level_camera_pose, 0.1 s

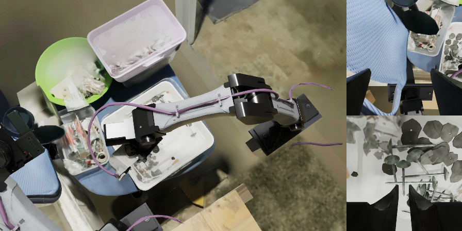R -72 971 157, -12 98 -16, -78 1 63, 14. L -343 706 84, -25 89 38, 83 -1 56, 87. Camera 1022, 0 97 24, 100 0 0
R482743289488598484422501563014 L414677271475589538583499556087

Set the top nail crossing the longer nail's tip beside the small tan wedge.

R482744289488598484422501563014
